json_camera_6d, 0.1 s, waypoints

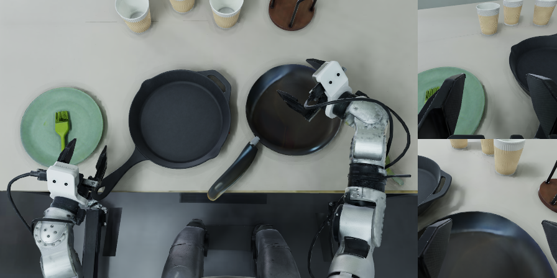R 175 -120 814, -66 -53 54, 69 -72 13, 82. L -225 16 769, 21 -87 44, 97 22 -2, 56. Camera 865, -3 -20 -98
{"right": {"position": [0.175, -0.120, 0.814], "rotation": [-0.315, -0.454, -0.833, 0.685, -0.717, 0.132], "gripper": 0.082}, "left": {"position": [-0.225, 0.016, 0.769], "rotation": [0.078, -0.435, -0.897, 0.974, 0.223, -0.024], "gripper": 0.056}}

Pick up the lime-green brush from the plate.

{"right": {"position": [0.175, -0.120, 0.814], "rotation": [-0.315, -0.454, -0.833, 0.685, -0.717, 0.132], "gripper": 0.082}, "left": {"position": [-0.251, 0.048, 0.774], "rotation": [0.022, -0.458, -0.889, 0.998, 0.064, -0.008], "gripper": 0.049}}
